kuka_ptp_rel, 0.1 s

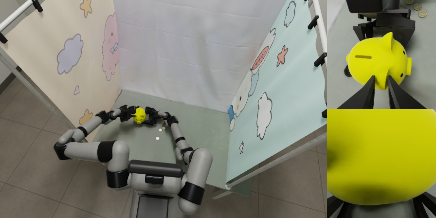R joints -9 -7 -19 -67 -26 -4 -69, 486 149 22, -3 89 -45, 100 5 2, 75. L joints -32 75 -49 -107 21 -1 -36, 454 207 118, 32 -60 -73, -95 -21 -25, 17. Camera -147 -32 1242, 51 3 -86, 8 -100 1

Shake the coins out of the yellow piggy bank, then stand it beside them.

R: PTP_REL {A1 0.01, A2 0.10, A3 0.03, A4 -0.11, A5 0.04, A6 0.05, A7 -0.05}
R: GRIP(89.7)
L: GRIP(1.2)
